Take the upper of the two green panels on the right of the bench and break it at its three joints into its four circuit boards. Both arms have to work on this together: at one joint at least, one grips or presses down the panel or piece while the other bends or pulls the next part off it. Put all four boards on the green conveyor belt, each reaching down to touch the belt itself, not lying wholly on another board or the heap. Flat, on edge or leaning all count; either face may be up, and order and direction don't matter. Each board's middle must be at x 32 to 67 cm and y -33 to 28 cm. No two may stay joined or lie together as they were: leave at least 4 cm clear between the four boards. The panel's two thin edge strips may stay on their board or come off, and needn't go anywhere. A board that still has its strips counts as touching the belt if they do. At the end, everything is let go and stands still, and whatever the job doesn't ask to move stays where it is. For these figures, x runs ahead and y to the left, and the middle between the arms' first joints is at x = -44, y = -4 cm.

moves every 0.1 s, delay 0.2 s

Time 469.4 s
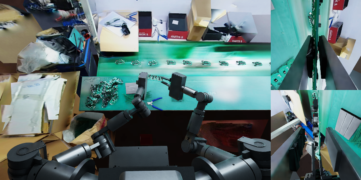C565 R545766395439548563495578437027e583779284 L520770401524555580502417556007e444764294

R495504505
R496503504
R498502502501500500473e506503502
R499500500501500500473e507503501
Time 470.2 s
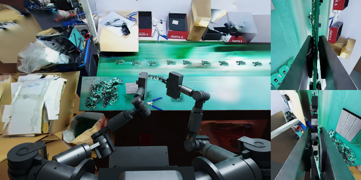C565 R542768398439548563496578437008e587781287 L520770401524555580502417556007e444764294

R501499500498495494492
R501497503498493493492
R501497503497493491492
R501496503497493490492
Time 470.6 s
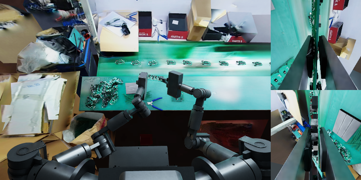C565 R542768398439553559504577436008e588780291 L520770401524555580502417556007e444764294

R501495503498492491492
R502495503498492491492
R502496503497492491492
R507493503498496495492
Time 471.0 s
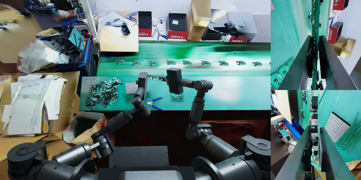C565 R542768398441564549523572434008e590775303 L519770401524555580502417556007e444764294

R511492502500499498493
R512494502500499498493
R507496501
R517487505
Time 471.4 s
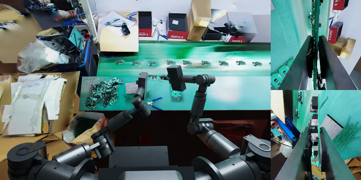C565 R545766399443570544532568434008e593771311 L519770401524555580502417556007e444764294

R530476509
R530476510
R525479509
R513488505
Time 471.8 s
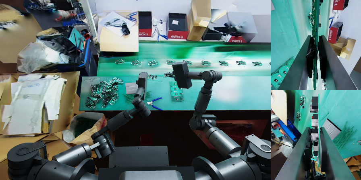C565 R554759401444570543533567434008e596767317 L519770401524555580502417556007e444764294

R503497502
hold
hold
R499502503501499499493e501501500
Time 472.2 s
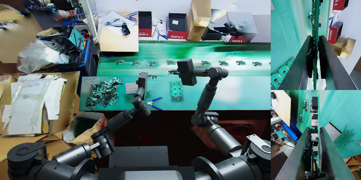C565 R559755403444570544533567434008e599765321 L519770401524555580502417556007e444764294

R497507511504496497492e503501500
R495515520507494494492e506502501
R494524529509492490493e509503501
R495532535512490487493e511503502
R496540538513489485493e513505501
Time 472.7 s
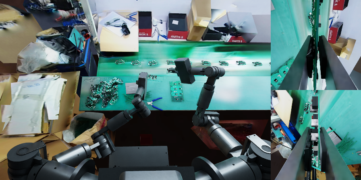C565 R557760410446570546542570442008e601766322 L519770401524555580502417556007e444764294

R499548539513488483493e515504502
R503554538513488481493e515504502
R507558534512488480493e515504502
R512559529511488480493e515504501
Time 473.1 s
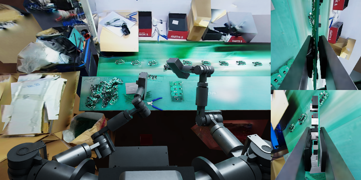C565 R556778428454572553567567467008e606767322 L519770401524555580502417556007e444764294

R517555525510489481493e514504501
R519550521509490482493e513503501
R518542516507492485493e511502501
R515532510505494489493e508502500
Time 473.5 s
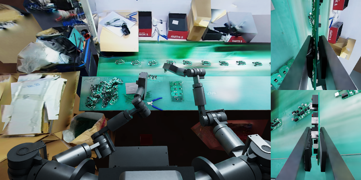C565 R561803441466573559588547492008e612769323 L519770401524555580502417556007e444764294

R510518505502496494493e505501500
R504507501e502500500
hold
hold
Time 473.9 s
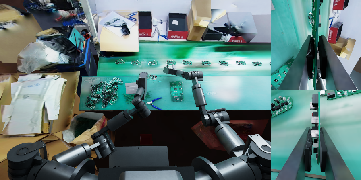C565 R566815445472574561594535502008e615770323 L519770401524555580502417556007e444764294

hold
hold
R500500500500500500523
R500500500500500500523
R500500500500500500508
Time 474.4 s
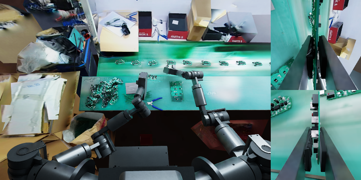C565 R567815445471574561594535502015e615770323 L519770401524555580502417556007e444764294

hold
hold
hold
R502495496
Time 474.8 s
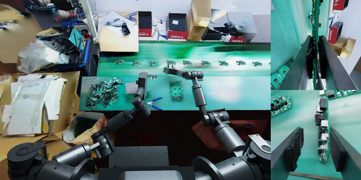C565 R567815445471574561594535502030e616770323 L519770401524555580502417556007e444764294

R503491493
R506485488
R508479483
R506481482499502504500
R503483482497504508500
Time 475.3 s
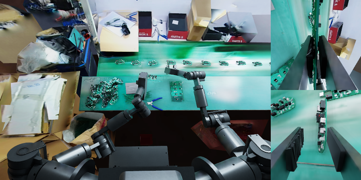C565 R568809441471574561594535502030e617772321 L519770401524555580502417556007e444764294

R500485483494505512500
R498486484493506515500
R498485484493506515500
R498486484493506515500
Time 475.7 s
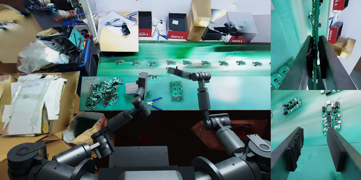C565 R569802433464573558588548494030e619775317 L519770401524555580502417556007e444764294

R498486484493506515500
R497486483493506515500
R497486484493506516500
R497486484493505516500
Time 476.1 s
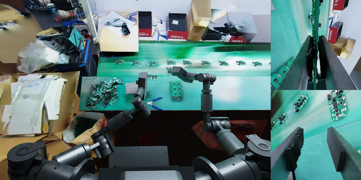C565 R569795425453570553573565479030e619777314 L519770401524555580502417556007e444764294

R498486483493506515500
R498486483493506515500
R495486483493506515500
R493485482493506515500
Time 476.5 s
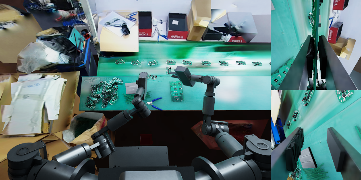C565 R567788418441563551553577466030e617780310 L519770401524555580502417556007e444764294

R486481479493506515500
R479478477492506515500
R476477476493505516500
R475476476493505516500
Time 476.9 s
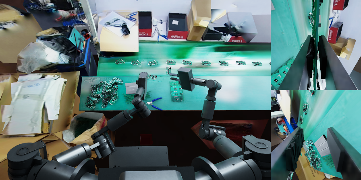C565 R563780409432554550530582452030e612782303 L519770401524555580502417556007e444764294

R475477475493506515500
R476477475493506515500
R481483481494504511500
R486488487496502508500
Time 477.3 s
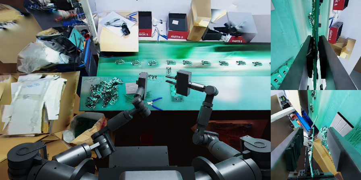C565 R552769398425542551506581441030e601783295 L519770401524555580502417556007e444764294

R493494493498501504500
R499499498
hold
hold
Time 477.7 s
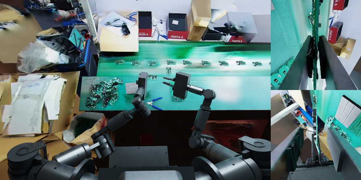C565 R548765393423537551496578437030e595783290 L519770401524555580502417556007e444764294

hold
R497501502
R494503504
R492504505
R490504506
R490504507
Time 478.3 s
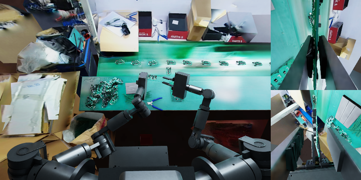C565 R546766394423538551496578437030e595783290 L519770401524555580502417556007e444764294

R490504506
R490505506
R490505506
R490504506
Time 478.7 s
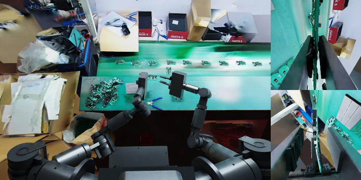C565 R542768397423538551496578437030e593782291 L519770401524555580502417556007e444764294

R490504507
R490504507
R489504506
R490504505
